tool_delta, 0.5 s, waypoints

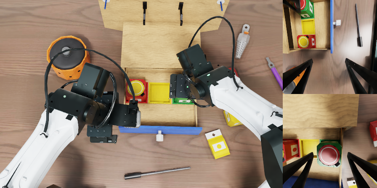R 125 844 334, -9 94 34, 99 11 -2, 82. L -85 777 216, 31 94 13, -3 15 -99, 81. Camera 915, -2 94 35, 100 2 0

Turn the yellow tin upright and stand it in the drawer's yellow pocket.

R503516462503489525501 L500499499499500499501
